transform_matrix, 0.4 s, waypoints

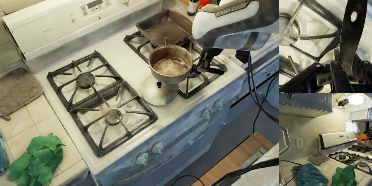R 389 -204 148, 14 9 -99, -59 80 -1, 20. Camera 58 296 784, 47 -34 -81, -59 -81 -1
matrix: -0.792 -0.593 0.144 0.389 -0.586 0.805 0.091 -0.204 -0.169 -0.012 -0.985 0.148; gripper: 0.020

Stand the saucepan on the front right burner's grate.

matrix: -0.778 -0.614 0.137 0.405 -0.605 0.790 0.101 -0.330 -0.170 -0.005 -0.985 0.119; gripper: 0.000
